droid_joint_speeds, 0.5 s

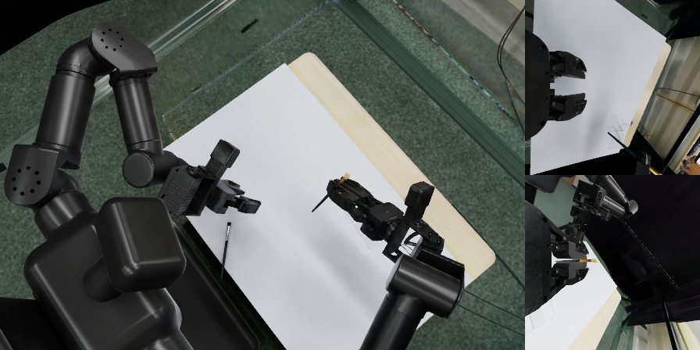R joints -61 -42 36 -88 -56 68 63, 489 -80 242, -6 92 -38, 81 -18 -56, 6. L joints -101 44 -126 -156 131 -47 73, 327 45 122, 50 -19 -84, 16 -94 31, 36. Camera 172 -207 1325, 18 22 -96, 79 -61 0

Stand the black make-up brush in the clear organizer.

[0.30, -0.35, -0.21, -0.16, 0.03, -0.40, -0.01, 1.00, 0.29, -0.22, 0.21, -0.01, 0.23, -0.39, 0.17, 0.54]
